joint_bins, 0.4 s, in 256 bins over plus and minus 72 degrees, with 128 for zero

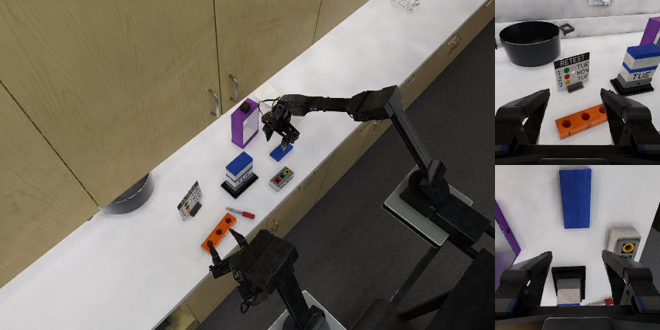R joints 12 45 -15 6 60 98, 499 -162 98, -4 9 -100, -100 -1 4, 63. L joints 6 21 71 21 -83 1, 347 258 199, 95 -24 -21, -25 -97 1, 65. Camera 29 487 1264, 35 -37 -86, -71 -70 1

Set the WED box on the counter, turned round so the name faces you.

138 130 107 145 141 136 253 128 128 128 128 128 128 255
